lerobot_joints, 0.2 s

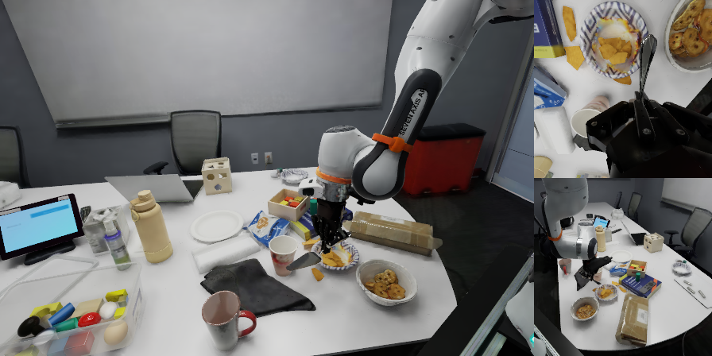R joints -25 24 36 -144 -32 164 -46, 432 149 123, 1 9 -100, -99 11 0, 7. Camera 18 590 630, 77 -48 -42, -56 -83 -7
{"j1.pos": -25.2, "j2.pos": 24.3, "j3.pos": 35.6, "j4.pos": -144.4, "j5.pos": -31.7, "j6.pos": 164.4, "j7.pos": -45.7, "grip.pos": 8}

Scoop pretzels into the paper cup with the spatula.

{"j1.pos": -23.4, "j2.pos": 22.7, "j3.pos": 34.4, "j4.pos": -144.2, "j5.pos": -32.3, "j6.pos": 162.7, "j7.pos": -43.5, "grip.pos": 0}
